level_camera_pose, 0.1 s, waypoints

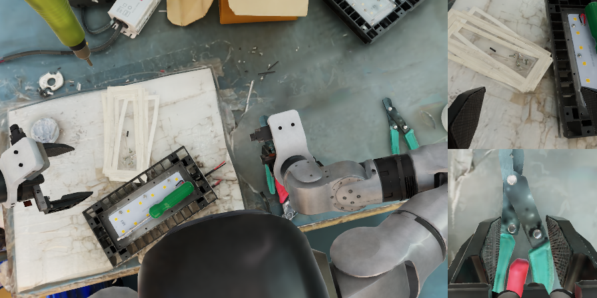R 95 631 141, -15 82 55, 96 -1 27, 35. L -239 570 84, 68 68 28, 48 -11 -87, 82. Camera 663, 0 98 21, 100 0 0
R524658285485582555596499527035 L440642271568568528548489413082

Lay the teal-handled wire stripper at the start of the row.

R523662285486581556597499525000 L440642271568567528547489413082
